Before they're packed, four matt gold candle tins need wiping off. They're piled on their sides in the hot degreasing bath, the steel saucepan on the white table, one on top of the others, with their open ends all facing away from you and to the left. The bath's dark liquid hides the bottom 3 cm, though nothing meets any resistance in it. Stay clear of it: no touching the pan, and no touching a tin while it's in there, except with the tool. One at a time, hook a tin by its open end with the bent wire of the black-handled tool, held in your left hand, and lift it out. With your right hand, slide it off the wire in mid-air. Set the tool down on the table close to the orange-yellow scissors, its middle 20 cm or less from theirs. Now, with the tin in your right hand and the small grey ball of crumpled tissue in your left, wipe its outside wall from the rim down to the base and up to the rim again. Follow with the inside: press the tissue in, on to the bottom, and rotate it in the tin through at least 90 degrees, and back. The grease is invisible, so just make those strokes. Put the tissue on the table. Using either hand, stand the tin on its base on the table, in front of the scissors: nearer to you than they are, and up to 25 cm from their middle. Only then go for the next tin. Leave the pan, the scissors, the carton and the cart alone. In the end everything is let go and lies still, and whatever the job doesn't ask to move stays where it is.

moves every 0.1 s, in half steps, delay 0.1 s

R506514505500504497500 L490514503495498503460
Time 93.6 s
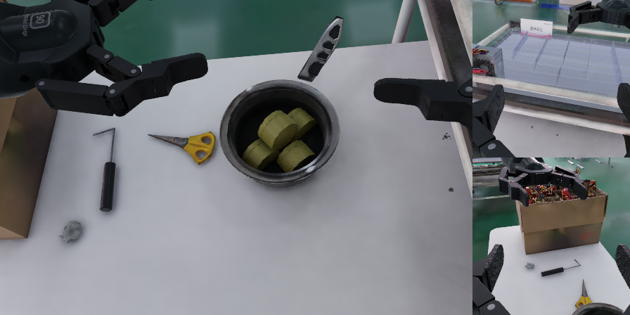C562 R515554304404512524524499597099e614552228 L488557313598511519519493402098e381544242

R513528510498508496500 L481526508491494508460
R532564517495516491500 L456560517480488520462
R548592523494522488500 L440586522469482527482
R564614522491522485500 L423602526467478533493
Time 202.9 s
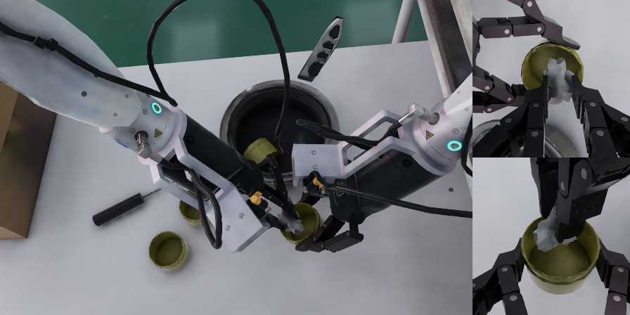C562 R501651298442581489500513599062e586535273 L498645298551585486422539452021e409546275

R505502504 L414510476480472500490
L398522468474462500490
L383532464473458502490
L388530465474456500490
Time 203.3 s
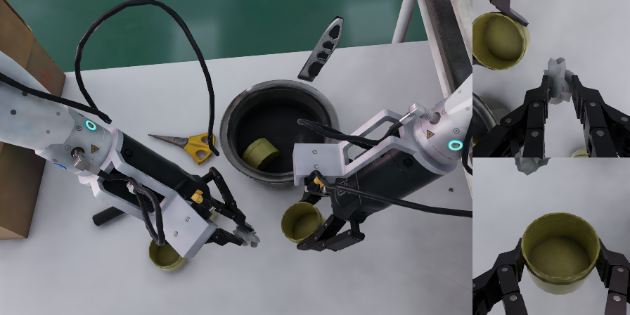C562 R502652298442581490500513599062e586535273 L478647292554583485435529430021e396545265

L390532465476454501490
L392534466478454503490
L391536468479452501490
L389538466480452502490
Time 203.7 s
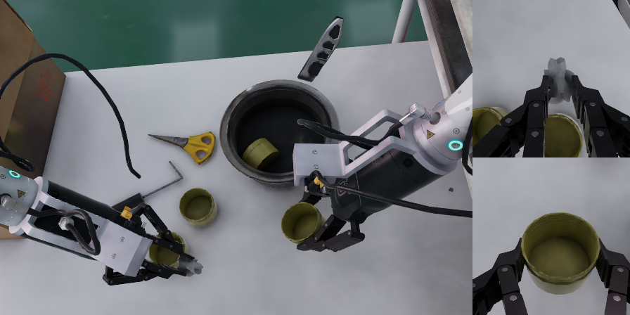C562 R502652298442581489500513599062e586535273 L457654284556582487456516411021e386544253

L397542470482454506490
L407544476485456506490
L437542489492470504490
L462540496496482502490
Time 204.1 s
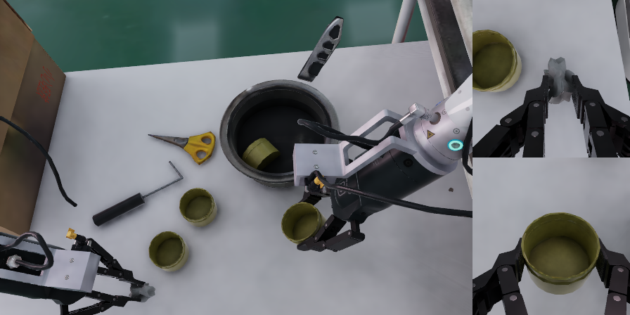C562 R502652298442581489500513599062e586535273 L433665275555583494488501401021e380544242

L495530509498490499490
L505526509
L513512510
L511500511
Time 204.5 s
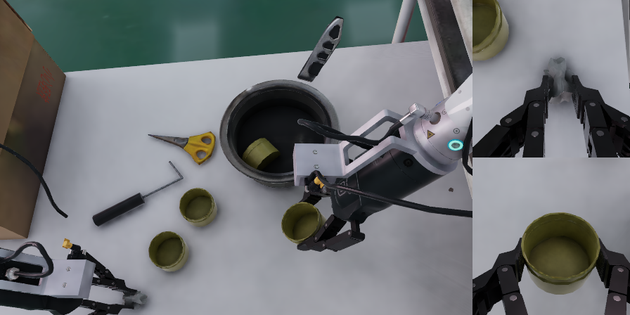C562 R502652298442581489500513599062e586535273 L430672274554584495494498400021e382547241

L509496512
L509496512
L509496512
L507496511
L504498508
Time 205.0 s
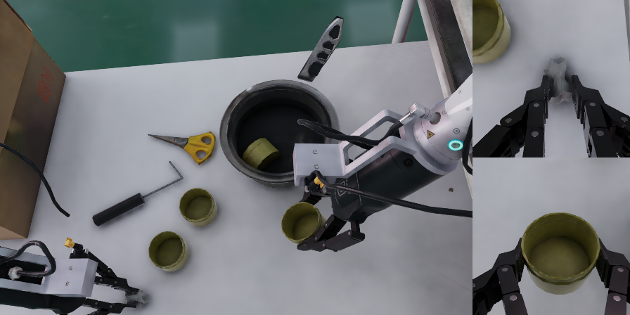C562 R502652298442581489500513599062e586535273 L430672275555584496495498400021e383548242

L502498504
hold
hold
hold
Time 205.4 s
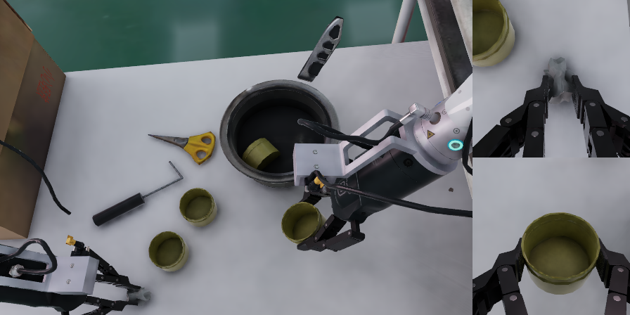C562 R502652298442581489500513599062e586535273 L431671276555583496495499400021e383548242

hold
L497492500500500500530
L494482501500500500530
R487502500502504507490 L489466507502500501523
R472504501505508514490 L486452512500498503506
